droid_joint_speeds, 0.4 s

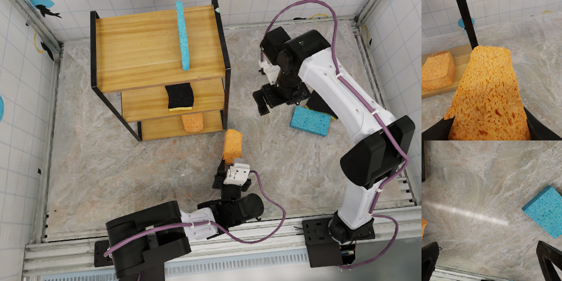R joints 23 117 112 -86 -2 6, 349 -152 160, -4 2 -100, 28 -96 -3, 95. L joints -78 109 38 35 -64 -25, 230 -14 82, 96 -14 -25, -18 -97 -14, 44. Camera 28 58 873, 32 -2 -95, -9 -100 -1

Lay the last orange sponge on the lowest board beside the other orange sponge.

[-0.09, 0.09, -0.04, 0.02, 0.11, -0.52, 0.01, 0.16, -0.25, -0.38, 0.22, 0.09, 0.05, 0.66]
